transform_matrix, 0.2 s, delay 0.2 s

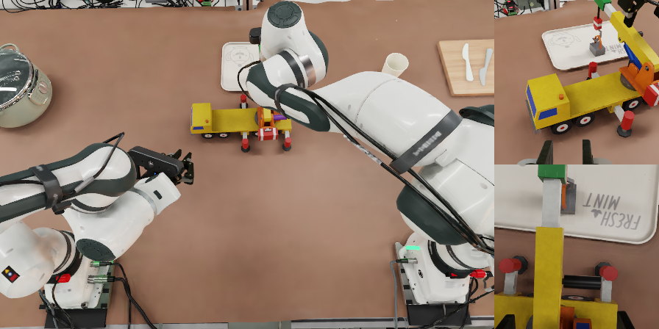R 491 -62 182, 20 1 -98, 12 -99 2, 79. L 238 187 232, 75 -30 -58, -36 -93 2, 27. Camera -86 10 1033, 35 1 -94, -1 -100 -1
right matrix: 0.972 0.124 0.202 0.491 0.125 -0.992 0.007 -0.062 0.201 0.019 -0.979 0.182; gripper: 0.079
left matrix: 0.552 -0.356 0.754 0.238 -0.193 -0.934 -0.300 0.187 0.811 0.020 -0.585 0.232; gripper: 0.027

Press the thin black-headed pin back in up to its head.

right matrix: 0.973 0.124 0.194 0.502 0.126 -0.992 0.002 -0.060 0.193 0.022 -0.981 0.138; gripper: 0.080
left matrix: 0.553 -0.356 0.754 0.238 -0.194 -0.934 -0.299 0.187 0.811 0.019 -0.585 0.232; gripper: 0.026
